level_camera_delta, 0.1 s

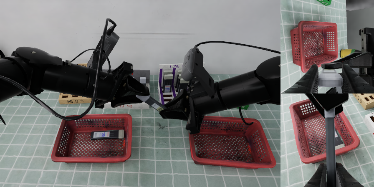R 55 349 271, -78 61 17, 27 6 96, 8. L -5 312 291, 83 51 20, 54 -84 -9, 21. Camera 553, -1 73 68, 100 2 0

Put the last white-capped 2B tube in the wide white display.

R502499499501499499519 L502502498499501500481
